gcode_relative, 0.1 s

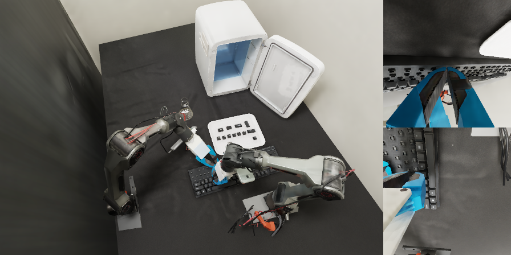R 106 -74 43, 0 2 -100, -96 -26 -1, 13. L 173 -76 31, -40 -55 -73, 64 -74 22, 0. Camera -135 26 955, 48 0 -88, -2 -100 -2

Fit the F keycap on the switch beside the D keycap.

T1 G91 G1 X-0.5 Y1.3 Z-2.0 A-0.3 B0.1 C0.0 S8.7
T2 G91 G1 X0.0 Y0.0 Z0.0 A-0.1 B-0.2 C0.0 S0.0
